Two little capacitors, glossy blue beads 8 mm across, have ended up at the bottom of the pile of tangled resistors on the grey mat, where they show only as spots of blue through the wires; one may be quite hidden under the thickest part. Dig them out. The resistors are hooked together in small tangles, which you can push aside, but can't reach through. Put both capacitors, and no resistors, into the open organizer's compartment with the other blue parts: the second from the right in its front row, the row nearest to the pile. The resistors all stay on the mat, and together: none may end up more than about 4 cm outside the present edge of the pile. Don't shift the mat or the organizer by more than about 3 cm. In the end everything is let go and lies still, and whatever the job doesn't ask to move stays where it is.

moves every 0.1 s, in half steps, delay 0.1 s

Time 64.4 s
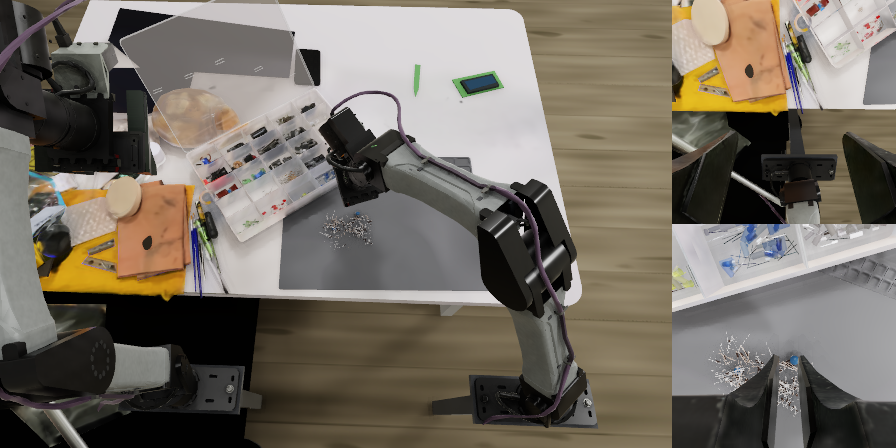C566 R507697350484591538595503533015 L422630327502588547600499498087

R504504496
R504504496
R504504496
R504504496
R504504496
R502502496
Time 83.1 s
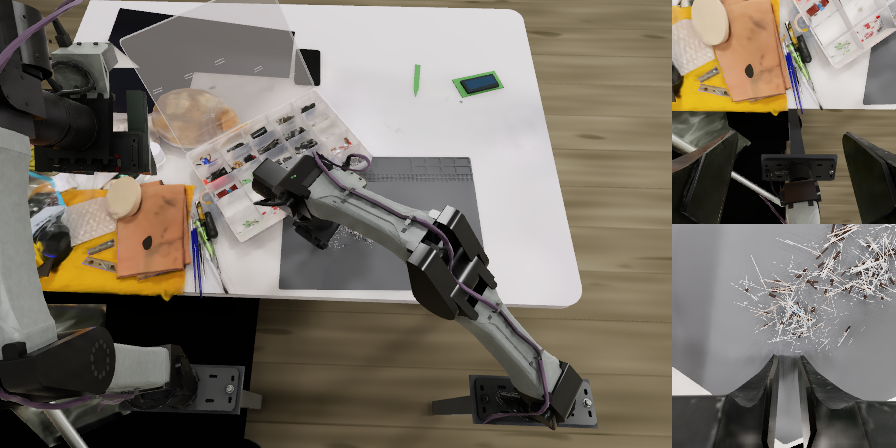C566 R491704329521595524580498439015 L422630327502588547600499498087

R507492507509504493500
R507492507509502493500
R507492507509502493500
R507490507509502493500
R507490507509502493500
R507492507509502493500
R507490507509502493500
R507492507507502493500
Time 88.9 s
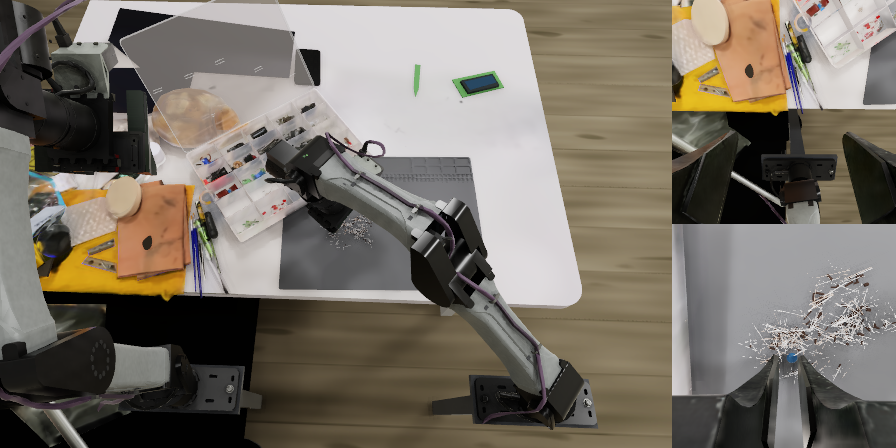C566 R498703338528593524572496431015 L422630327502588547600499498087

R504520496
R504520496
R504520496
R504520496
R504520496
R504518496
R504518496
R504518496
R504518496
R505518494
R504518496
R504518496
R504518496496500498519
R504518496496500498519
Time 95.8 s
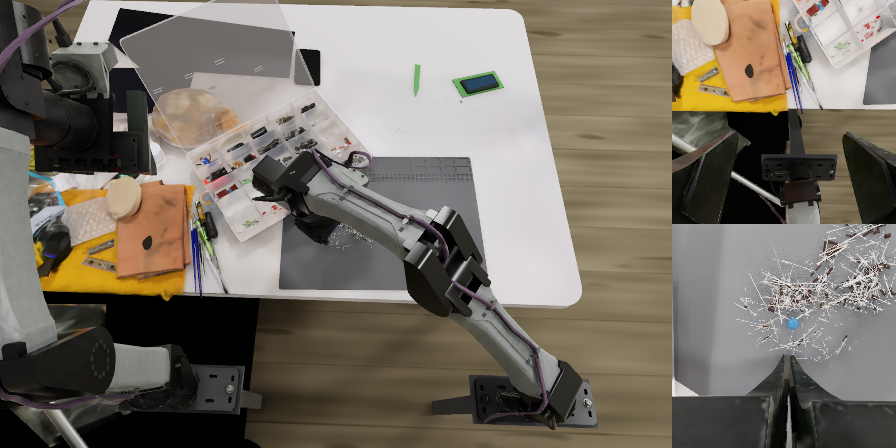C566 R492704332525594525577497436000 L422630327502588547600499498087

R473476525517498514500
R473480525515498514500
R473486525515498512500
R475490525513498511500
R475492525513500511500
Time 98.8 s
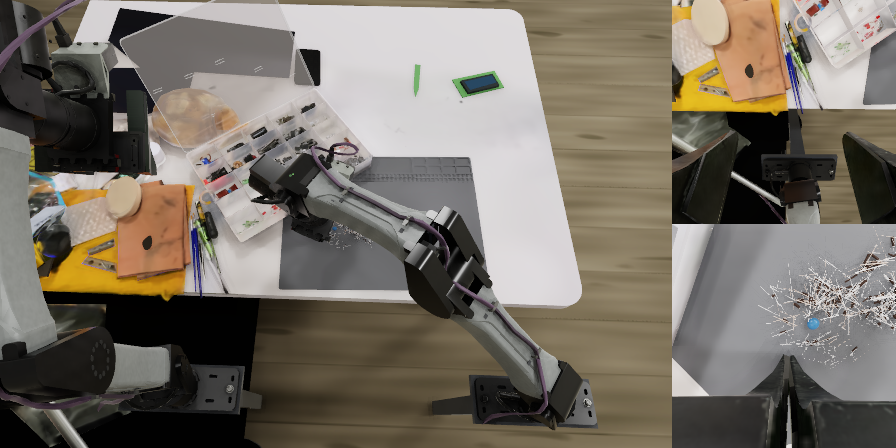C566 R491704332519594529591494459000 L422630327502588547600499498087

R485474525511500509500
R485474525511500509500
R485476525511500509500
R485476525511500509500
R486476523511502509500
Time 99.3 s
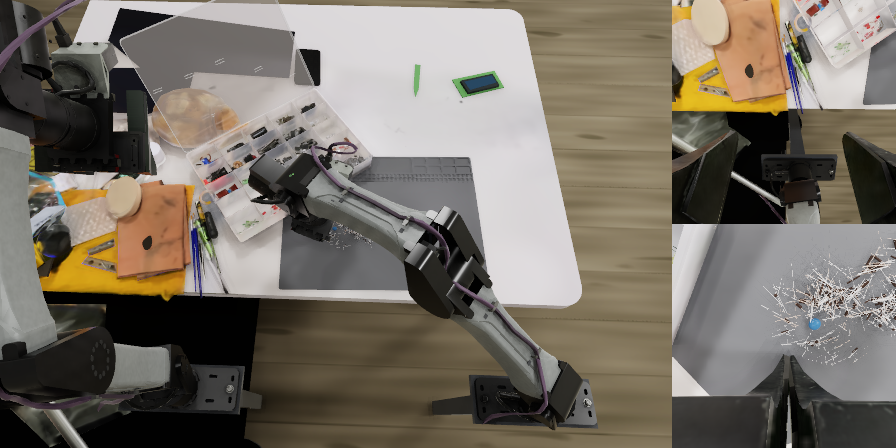C566 R491704332519594529592494460000 L422630327502588547600499498087

R486476521509502511500
R486476521509502511500
R497478514506502505500
R518480500501502494500
R527482495499502492500
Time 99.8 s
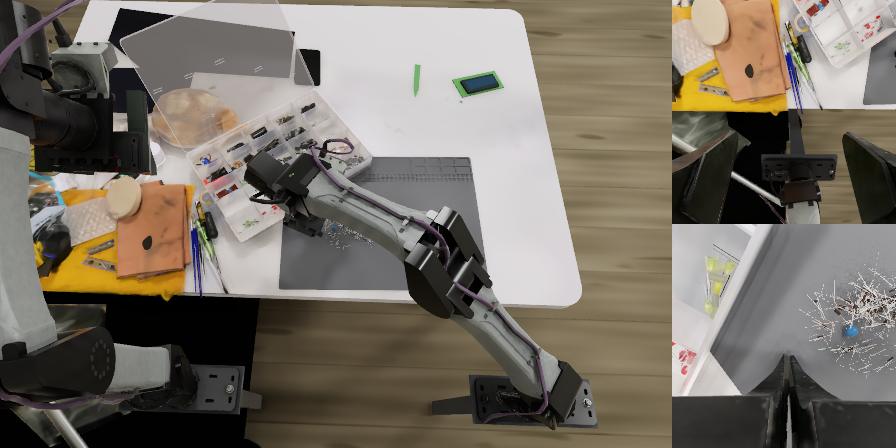C566 R485704336510593534592504461000 L422630327502588547600499498087

R525482495499502492500
R525482493497502492500
R523486492499502492500
R519490494499502494500
R510494499
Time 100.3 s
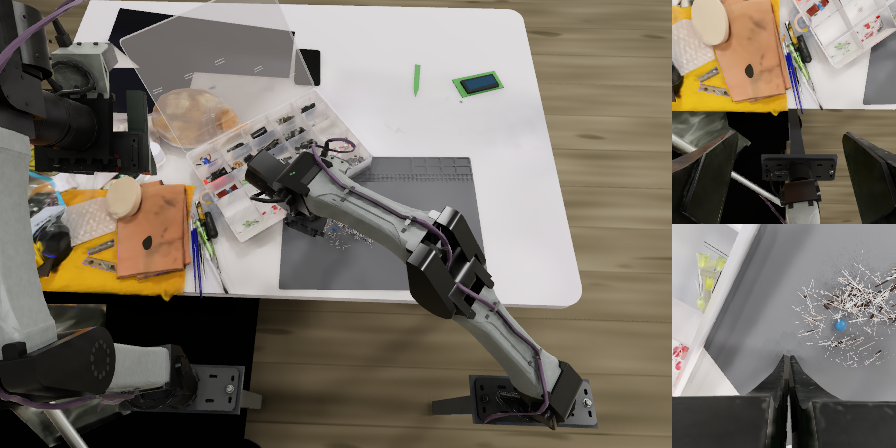C566 R487702335512594533592502460000 L422630327502588547600499498087

R508498499
R504504500
R502506500
R500506500
R500504502
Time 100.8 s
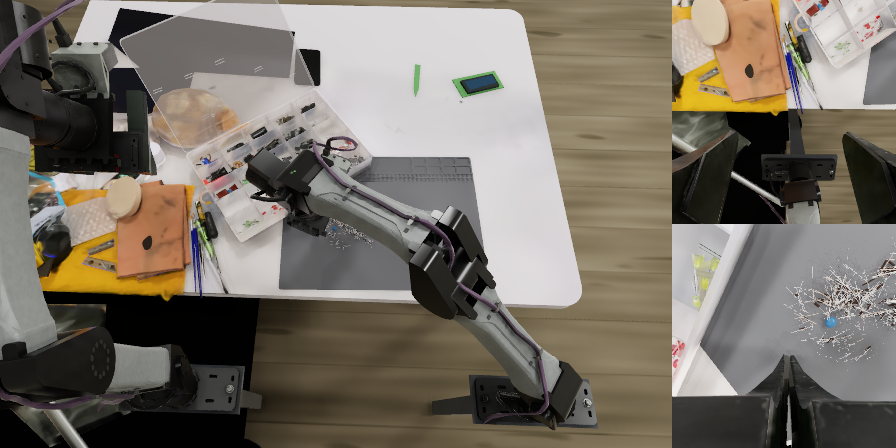C566 R488701335514593533592501460000 L422630327502588547600499498087

R500504500
R500504500
R500504500
R500504500
R500504500
R500504500
R500510500498500498500
R502516498
R502516500
R502520498
R502524498496500496500
R502524498
R502522500
R502520500
R502522500
R502522498
R502522498
R500520498
R500520500
R500518500
R502512498
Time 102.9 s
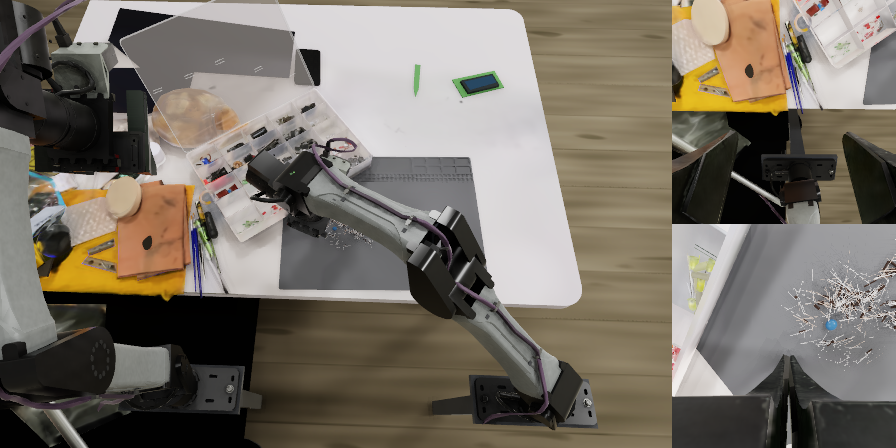C566 R488703335515593533592500460000 L422630327502588547600499498087

hold
hold
R509498509500502500500
R516498518500504500500
R524498525500508500500
R525498527500508500500
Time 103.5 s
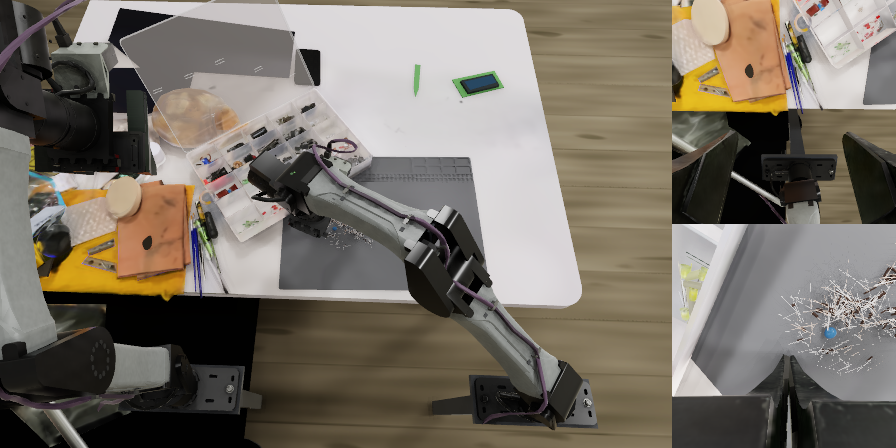C566 R489704336516593532591499459000 L422630327502588547600499498087

R520498520500506500500
R514498516
R515498514500504500500
R518498518
R518498518
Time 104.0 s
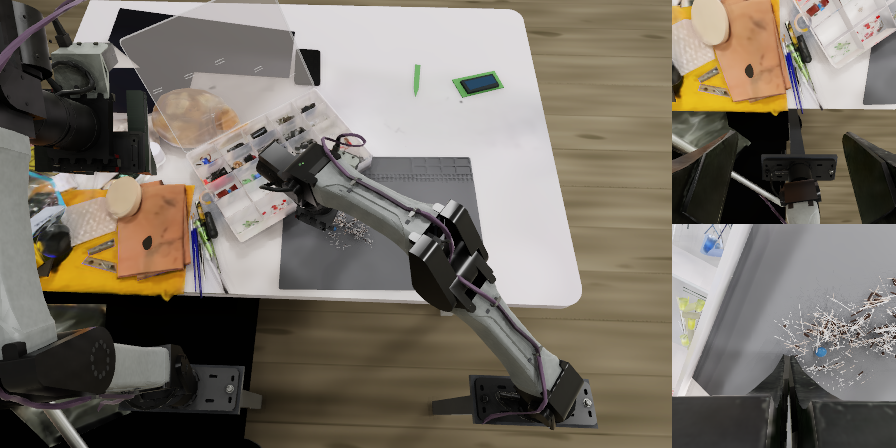C566 R492704339516594531590499456000 L422630327502588547600499498087

R518498516500504498500
R515498514
R509498507
R508498505
R506500503
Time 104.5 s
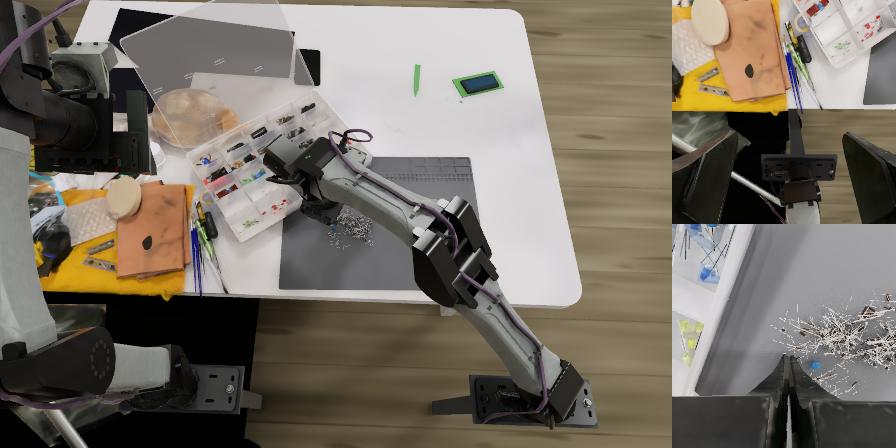C566 R494704341517594531588499453000 L422630327502588547600499498087

R506500503
R506500503
R506500503
R506500503
R506500503
R506500503
R504500502
R504500502
R504500502
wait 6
R495502493
R491502489
R488504485500498500500
R486504484
R486504484500498500500
R484504482
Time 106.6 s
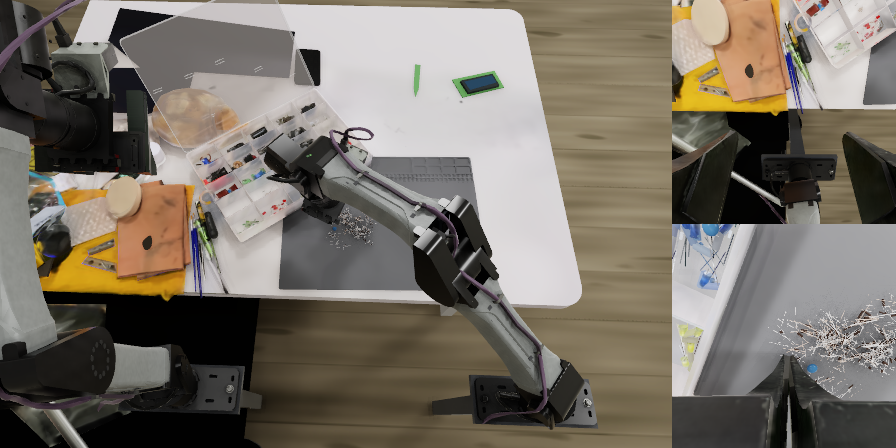C566 R495704342518593531588499453000 L422630327502588547600499498087

R484504482500496502521
R484504482498498502521
R486504484498498502517
R492504483
R492504483
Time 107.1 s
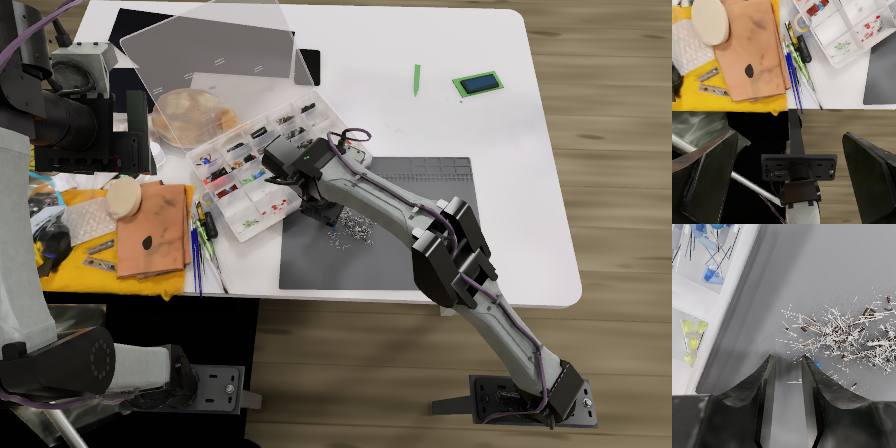C566 R494704342518593532589499454021 L422630327502588547600499498087

R492504483
R492504485
R493504487
R495504491
R498504496
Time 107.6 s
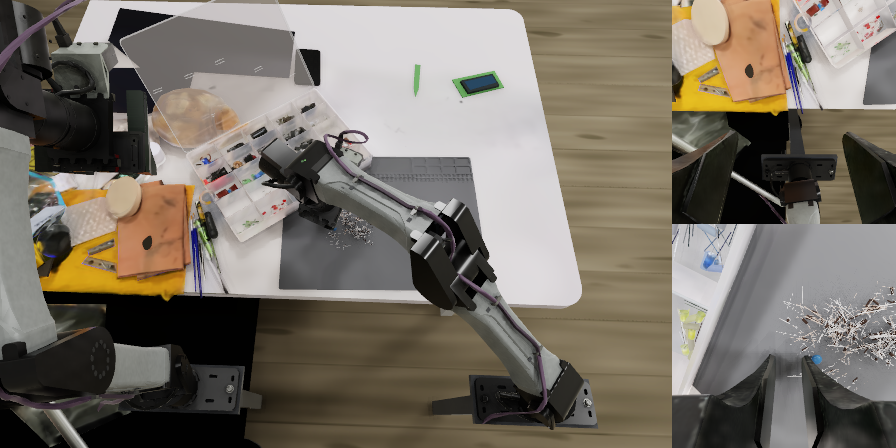C566 R493704340518593532589498455021 L422630327502588547600499498087

R500504498
R500504498
R500504498
hold
hold
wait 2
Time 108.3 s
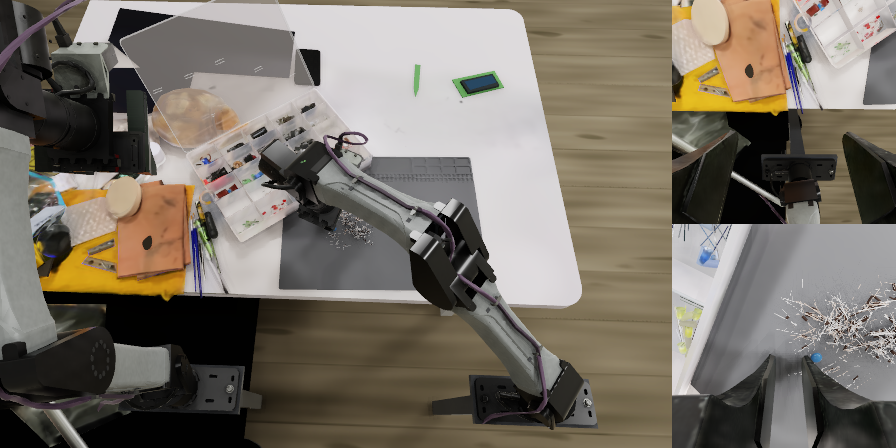C566 R493704340518593531589498455021 L422630327502588547600499498087

hold
R503500506
R507500509
R511500513500504500500
R513502513
R514500516
R516500518502506500500
R520500522502506500500
R520500522502506498500
R520500522502506498500
R520500522504504498500
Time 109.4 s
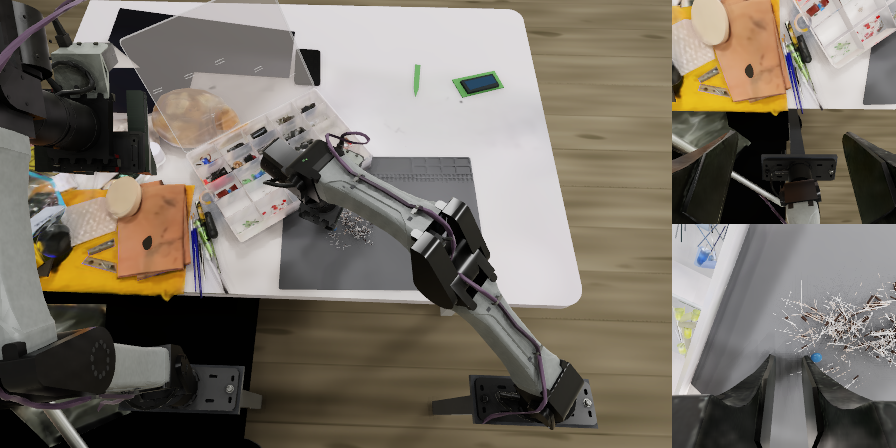C566 R493704340516594529589499454021 L422630327502588547600499498087

R520500522504504496500
R520500522504504496500
R520500522504504496500
R520500522504504496500
R520500522504504496500
R520500522504504496500
R520500522504504496500
R520500522504504496500
R520500522504504496500
R520500522506504497500
R518496522506504497500
R518494522506504497500
R518492522506504497500
R518490524506504499500
R518486524508504499500
R516482524508504499500
R516472524510504501500
R513464526510502501500
R516460520512496503494
R516456516512490503494
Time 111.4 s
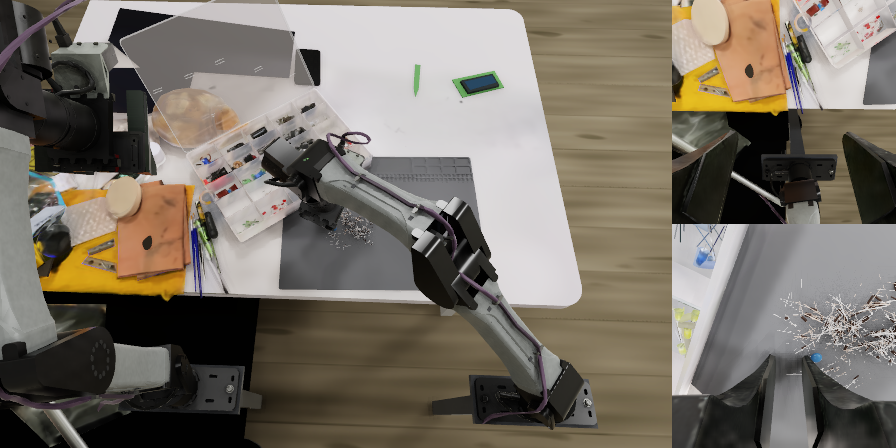C566 R493704340516594529589499454021 L422630327502588547600499498087

R519458510510484501500
R513460507510478501500
R507460509510478501500
R510462505508480501500
R506466505508480501500
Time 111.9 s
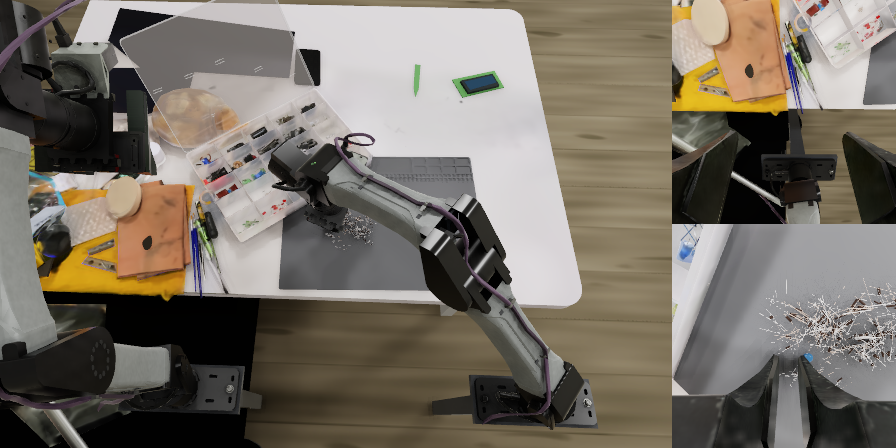C566 R496704338514594530592499460016 L422630327502588547600499498087

R508470501506480499500
R508470501506482499500
R508472501504486498500
R508476501504488498500
R508476503504490496500
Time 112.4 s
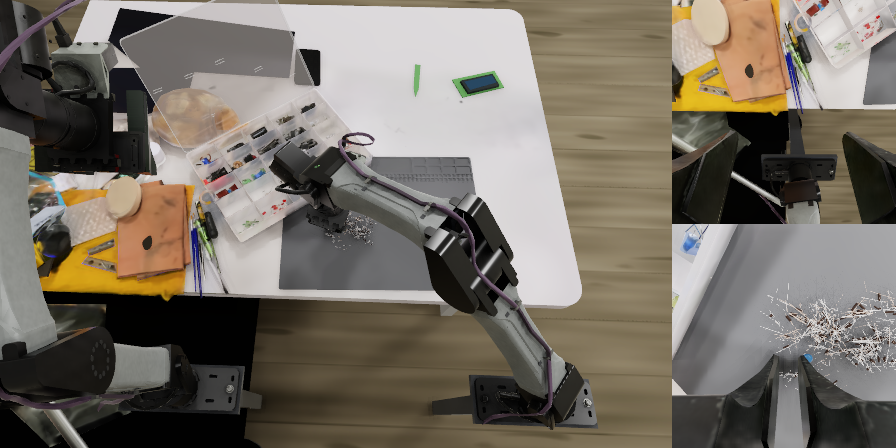C566 R496704338512594532594500465015 L422630327502588547600499498087

R508476503504490496500
R510474503504492496500
R510476503504492496500
R510476503504492498500
R510476503504492498500
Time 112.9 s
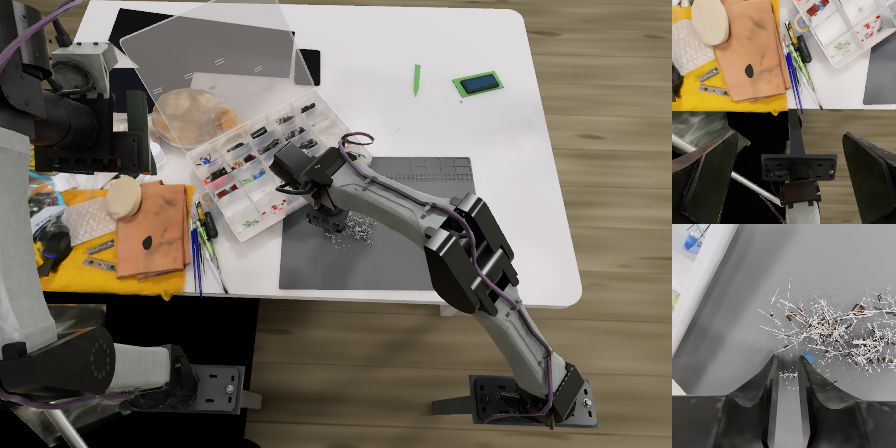C566 R496704338512594532594500467015 L422630327502588547600499498087

R510476503504494498500
R504476504
R501476506
R499478508
R497482508
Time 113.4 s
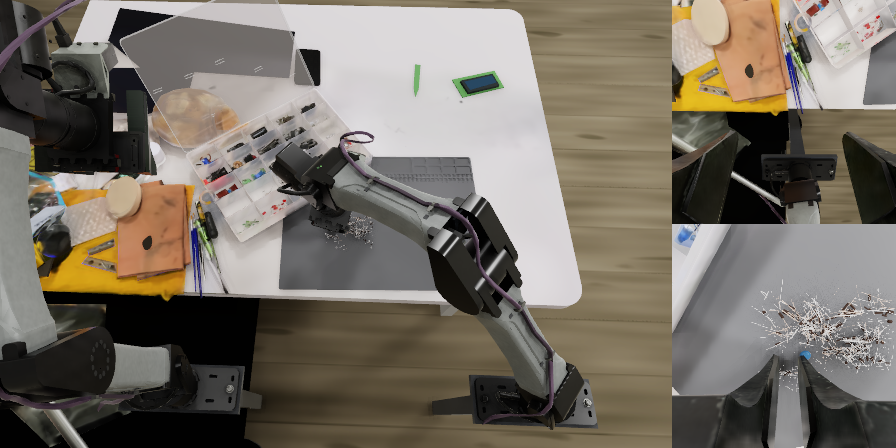C566 R498703337512594532595498470015 L422630327502588547600499498087

R495490506
R496496504
R496500502
R496500504
R496500504
R496500504
R496500502
R496500502
R496500504
R498500504
R496500502
R496492502502494502508
R498486502502488502508
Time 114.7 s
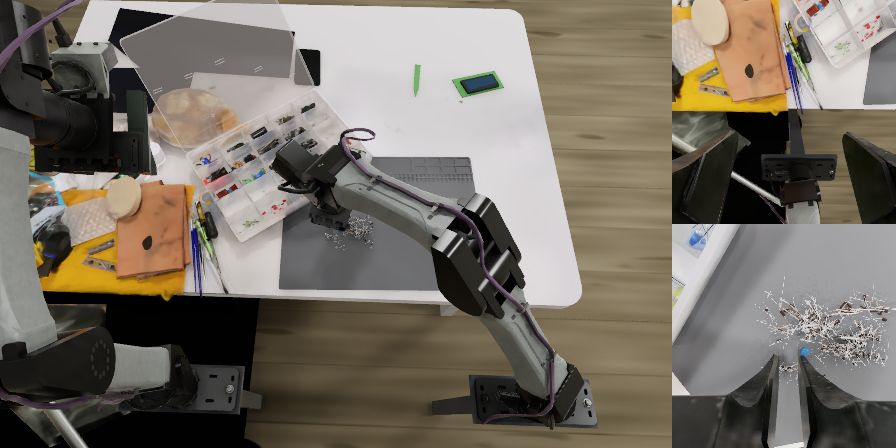C566 R498701338512593534595499470017 L422630327502588547600499498087

R502484502504478504505
R504482500504468504500
R504486498502464504500
R502496500502464504500
R500512500498474504500
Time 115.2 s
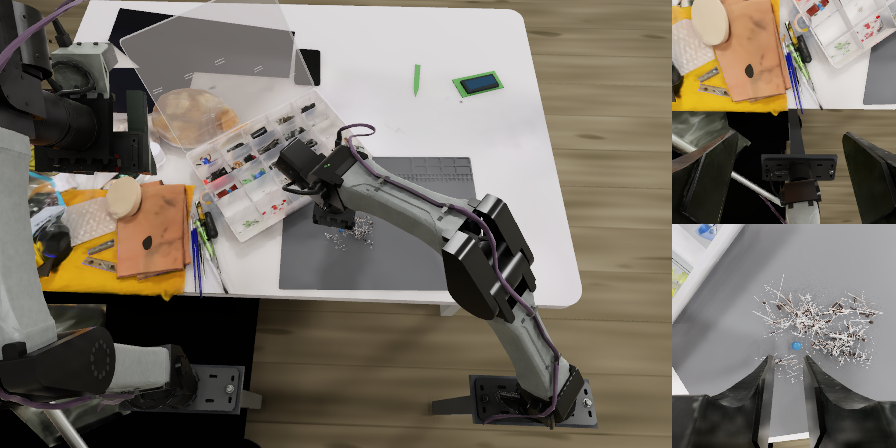C566 R499698337508593536598499482023 L422630327502588547600499498087

R500520496496482502500
R496520498496488502500
R496522496496492502500
R497522494494492501500
R497522494494494503500
